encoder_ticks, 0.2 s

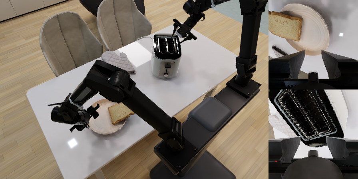R joints -9 108 75 -37 -24 -111, 418 -245 253, 31 37 -88, -90 -18 -39, 58. L joints 35 135 83 -39 34 39, 370 414 124, 26 -42 -87, 11 91 -40, 41. Camera -118 551 911, 48 -41 -77, -65 -76 -1
1948,3281,2900,1623,1775,789,58,2443,3584,2995,1605,2436,2496,41

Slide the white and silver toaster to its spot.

1977,3368,3022,1517,1845,706,57,2437,3690,3148,1475,2414,2522,39
